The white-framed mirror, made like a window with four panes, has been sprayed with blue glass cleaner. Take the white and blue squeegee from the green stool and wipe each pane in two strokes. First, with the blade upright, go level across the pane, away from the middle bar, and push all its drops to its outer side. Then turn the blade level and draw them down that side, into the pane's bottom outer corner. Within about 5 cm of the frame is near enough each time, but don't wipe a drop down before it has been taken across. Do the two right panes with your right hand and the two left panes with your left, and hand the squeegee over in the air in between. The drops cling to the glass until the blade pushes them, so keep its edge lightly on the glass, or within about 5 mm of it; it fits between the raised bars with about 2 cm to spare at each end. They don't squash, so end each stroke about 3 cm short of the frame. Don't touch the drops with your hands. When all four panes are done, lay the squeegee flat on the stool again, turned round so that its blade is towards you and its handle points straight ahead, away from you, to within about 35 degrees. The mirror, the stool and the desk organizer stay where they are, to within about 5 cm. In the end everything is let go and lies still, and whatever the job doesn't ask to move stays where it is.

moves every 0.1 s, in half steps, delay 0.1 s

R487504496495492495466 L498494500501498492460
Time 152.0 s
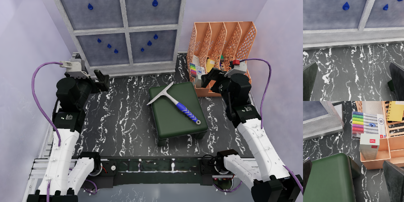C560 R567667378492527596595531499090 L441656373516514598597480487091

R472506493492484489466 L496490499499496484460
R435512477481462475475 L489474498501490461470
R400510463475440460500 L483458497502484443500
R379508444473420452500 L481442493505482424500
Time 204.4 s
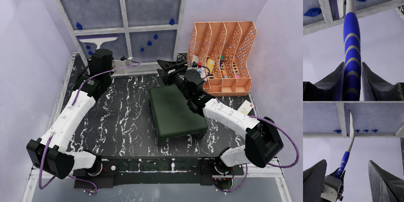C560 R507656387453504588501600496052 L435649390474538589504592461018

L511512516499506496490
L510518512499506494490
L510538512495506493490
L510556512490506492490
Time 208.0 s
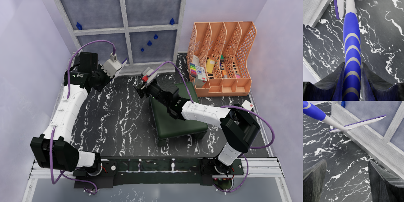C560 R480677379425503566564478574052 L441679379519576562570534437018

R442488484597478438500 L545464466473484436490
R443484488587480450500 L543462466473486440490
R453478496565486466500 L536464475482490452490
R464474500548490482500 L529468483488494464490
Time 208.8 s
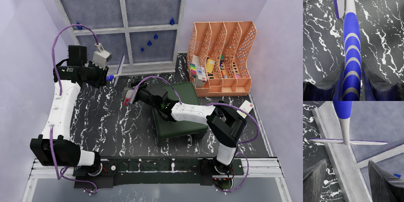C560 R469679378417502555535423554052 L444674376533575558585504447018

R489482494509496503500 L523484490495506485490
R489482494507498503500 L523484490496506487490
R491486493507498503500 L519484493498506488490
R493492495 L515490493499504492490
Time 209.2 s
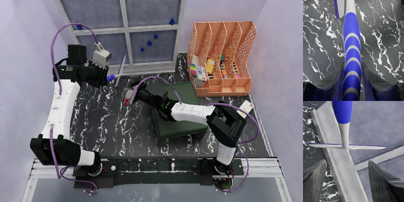C560 R468677378416500554534422553052 L445672376536574557584500447018

L509496494499502494490
L504500497
hold
hold
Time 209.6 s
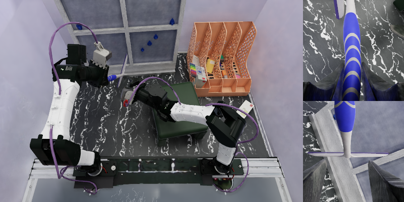C560 R468676377416498554535422552052 L447672375539573555584496445018

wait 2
R495506507498502498500
R488512512497504496500
R467512518499504494500
R451512523499502494500
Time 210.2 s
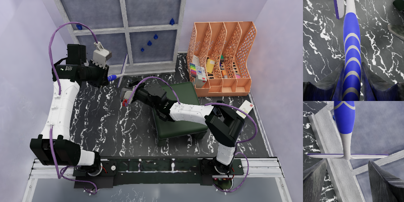C560 R466676378416497554535422551052 L447672375539573555584496445018

R440512527499502492500
R438516529497502492500
R448518527495502493500
R460518525495502493500
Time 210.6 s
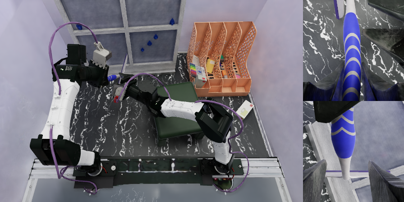C560 R456675382415496553535421550052 L447672375539573555584496445018

R475518519495504493500
R484514513497504494500
R490508504497502496500
R494504499500500498500
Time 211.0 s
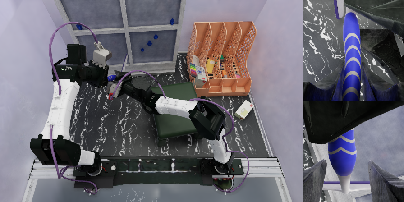C560 R451675385415496553535421550052 L447672375539573555584496445018

R495504497
R495506497
R495506497
R498506498
R498504498
hold
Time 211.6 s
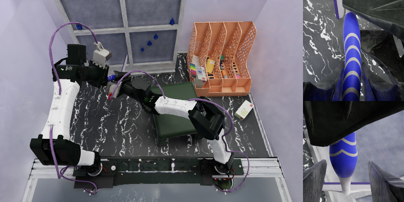C560 R451675385415496553535421550052 L447672375539573556584497446018

hold
R498504498
R500506500
R500508502
R502508502
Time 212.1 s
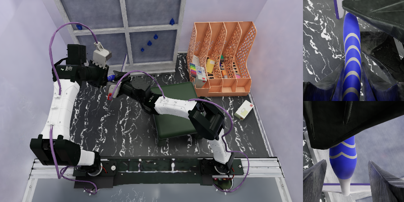C560 R450675385415496552535421550052 L447672375539573556584497446018

R502506502
R502504502
hold
hold
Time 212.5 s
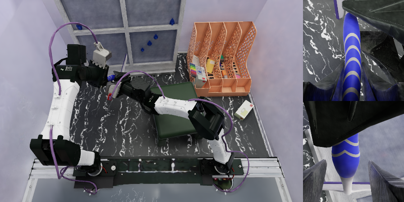C560 R450676385415497553534421551052 L447672375539573556584497446018

R502500502500500500460
R500500500500500500460
R500500500500500500460
R500500500500500500473
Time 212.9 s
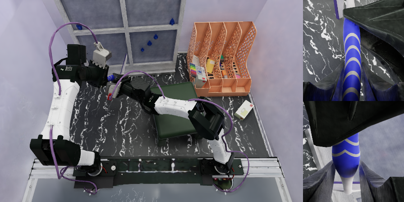C560 R451676385415497553534421551028 L447672375539573556584497446018

R500500500500500500473
R500500500500500500473
R500500500
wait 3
L500500498498500500520
L502500498498502500520
L501496494500502500519
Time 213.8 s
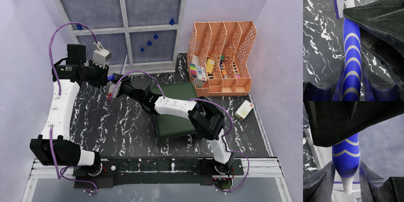C560 R451676385415497553534421551028 L447672375539573556584497446027

R500494500 L500494490500504502500
R500490500 L495484470496506503500
R502488500 L490478453492508501500
R502488500 L474444421490506500500
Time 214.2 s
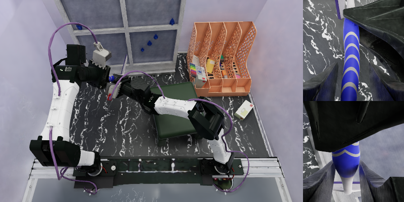C560 R451677385415499553533421551028 L446671374539573556584498445037

R500488500 L462410397489506498500
R507496519522514484490 L449366430518488499500
R513504538541528466490 L444344467542472499500
R511512561560546449490 L464348492557462490500
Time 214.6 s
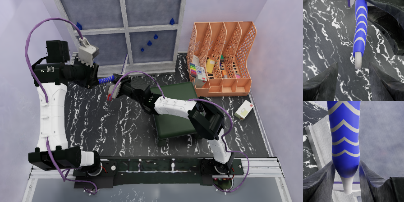C560 R451677386416498555533418547028 L437655367534570563587503450037

R507522574570556435490 L479352508566456480500
R502532581569560429490 L487352508568456472500
R504534581563558428490 L487350506569458468500
R512522581542538450490 L487380508555466468500
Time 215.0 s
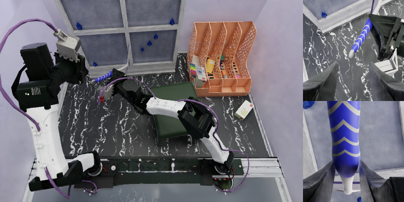C560 R449680397433498574513401509028 L434629363522538590595511472037

R520510578525518471490 L488408514542474472500
R529498564510506486490 L490452524523482478500
R535488559506502497490 L490482526509488484500
R528490544 L494500525500494490500
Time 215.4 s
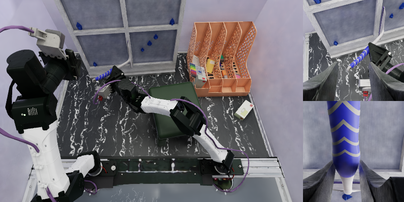C560 R450683405438498579502400499028 L433617361516518597598507483037

R514494522 L494508523497496492500
R499494506 L496508521495496495500
R496494503 L497508519497498494500
R496494501 L497508517
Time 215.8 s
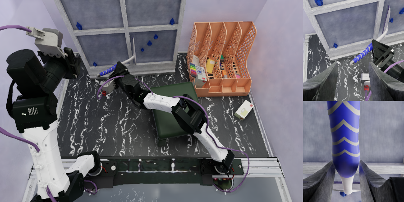C560 R454683410440498580502400498028 L432617363515517598599505484037

R496494501 L498504513
R498494502 L501504506
R500494502
R500494502
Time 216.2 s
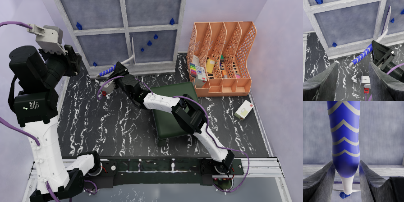C560 R453682409438497579502400498028 L432618366514519597599503485037

R500494500 L499498496
R500496500 L501498496
L501498496
L503498495
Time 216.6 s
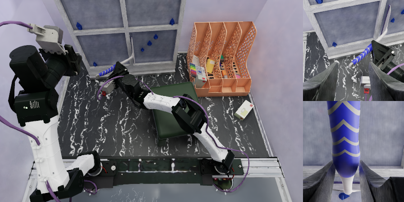C560 R453682409438497578502400498028 L432618365514518597599503485037

L499498496
L499498496
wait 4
R507488507502496502490
R515478514505494503490
R522480521505492503490
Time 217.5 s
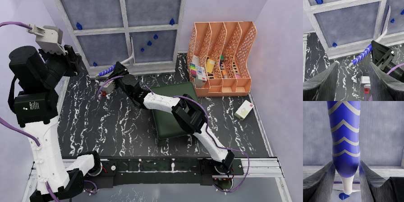C560 R453682409437497578502400498028 L432618365514518597599503485037

R531480527504494501490
R531482525
R525482516503500504490
R528482507503504504490
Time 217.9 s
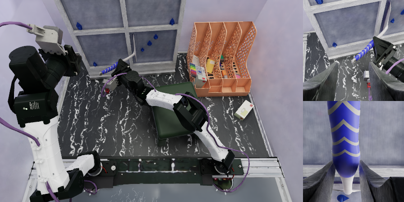C560 R457682414436497577501400497028 L432618365514518597599503485037

R533480504503510506490
R559480512503518506490
R583474520503524508490
R606464528505530507490
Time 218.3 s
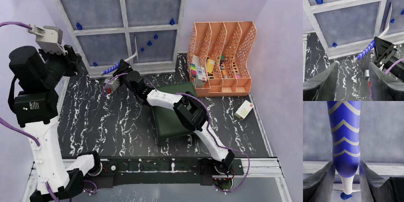C560 R459686415439500579499400499028 L432618365514518597599503485037

R618448534508534511490
R622438534510534512490
R624438533510536512490
R623446531508536513490
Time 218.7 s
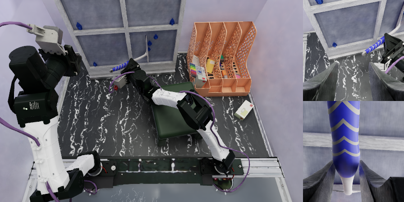C560 R471686420448501585497400499028 L432618365514518597599503485037

R623454527508534511490
R614458523508532511490
R607460520508530509490
R584458514508524509490
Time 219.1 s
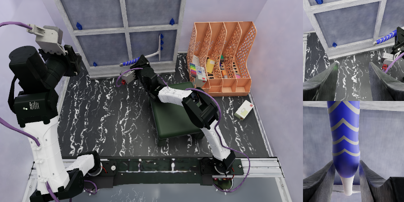C560 R486685425460500592498400499028 L432618365514518597599503485037

R566460505508518509490
R546460498508512509490
R533460494508508509490
R528460463507508515490
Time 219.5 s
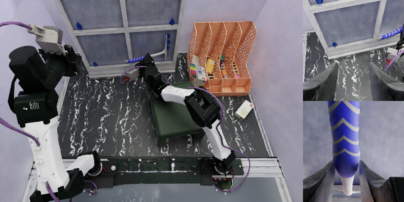C560 R492685427466500594497400499028 L432618365514518597599503485037

R526462430505508519490
R526420418496512560490
R516370420491514601490
R509328435494508627490
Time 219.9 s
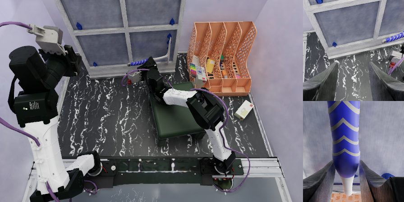C560 R495682420470499595510401502028 L432618365514518597599503485037

R518320450495504635490
R525332471497500633490
R527350481494496629490
R530362485494492627490
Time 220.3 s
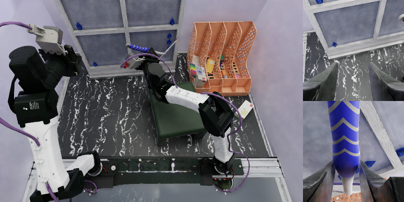C560 R495658414475484595560420502028 L432618365514518597599503485037

R534364484494488627490
R542356485498486628490
R555348490502486628490
R554376507512490602490
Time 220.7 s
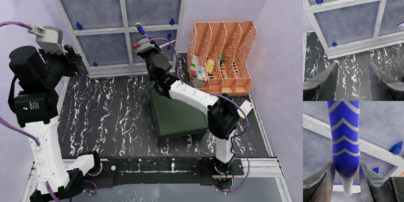C560 R498637413484472595595471508028 L432618365514518597599503485037

R548410520517494574490
R529468525513498540490
R513508530507500519490
R500526524503498508490
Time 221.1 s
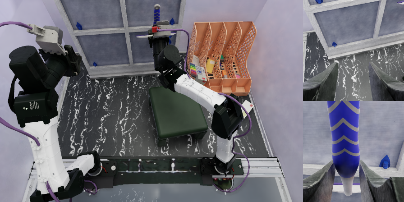C560 R504626415493462592600498506028 L432618365514518597599503485037

R491532520
R492522514
R495514507
R495514507
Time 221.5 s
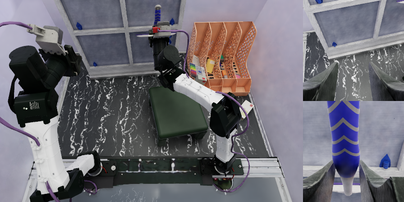C560 R505627417494462592600498506028 L432618365514518597599503485037

R493516507
R495516507
R495518507
R495518505
